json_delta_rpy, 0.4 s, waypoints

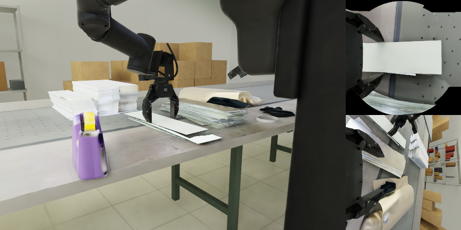R 375 -320 165, 79 24 -57, 29 -96 0, 108. L 393 50 4, 0 0 -100, 7 -100 0, 108. Camera -399 581 254, 78 -58 -22, -59 -80 0

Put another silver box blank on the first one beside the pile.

{"left": {"position": {"x": 1.0, "y": -0.1, "z": 0.5}, "rotation": {"roll": -0.1, "pitch": -0.1, "yaw": 0.1}, "grip": 0.83}}
